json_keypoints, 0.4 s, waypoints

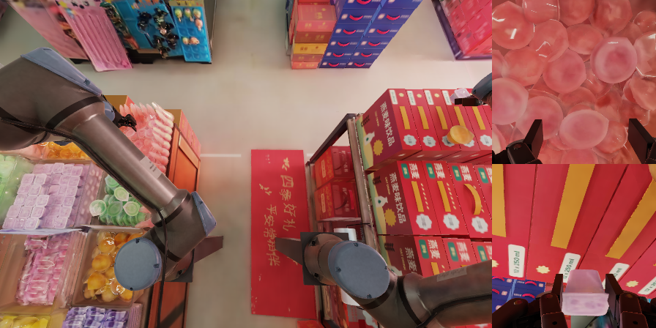R 530 -757 384, 49 12 -86, -26 96 -1, 41. L 548 618 83, -12 -5 -99, -34 94 -1, 78. Camera 74 -6 1017, 32 2 -95, 2 -100 -2
{"right": {"points": [470.4, -771.5, 487.4, 537.5, -786.0, 384.4, 521.6, -727.6, 383.7]}, "left": {"points": [561.7, 624.1, 202.5, 530.9, 664.6, 83.2, 564.7, 572.2, 83.7]}}

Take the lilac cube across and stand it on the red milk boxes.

{"right": {"points": [470.4, -771.4, 487.5, 535.4, -778.4, 384.4, 523.8, -735.2, 383.9]}, "left": {"points": [555.8, 631.8, 187.3, 525.3, 656.7, 65.6, 567.2, 579.1, 71.3]}}
